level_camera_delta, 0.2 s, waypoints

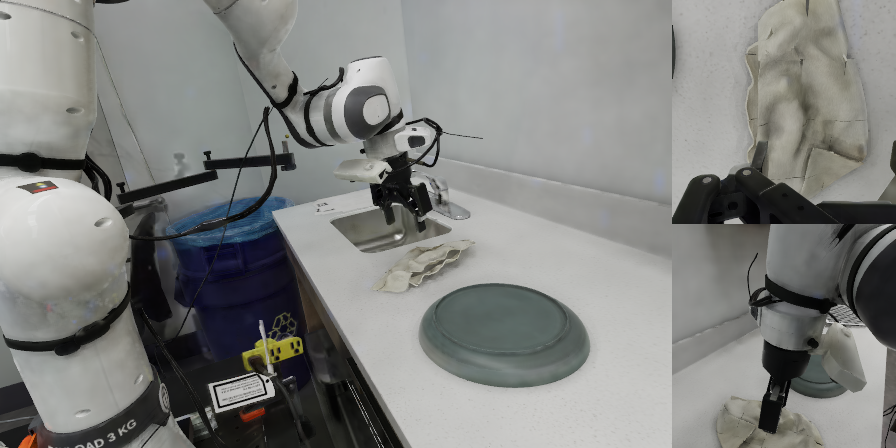R 101 302 815, 11 99 7, -58 1 82, 88. Camera 404, -5 31 95, 99 16 0

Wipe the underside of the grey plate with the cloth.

R511536529500500500499
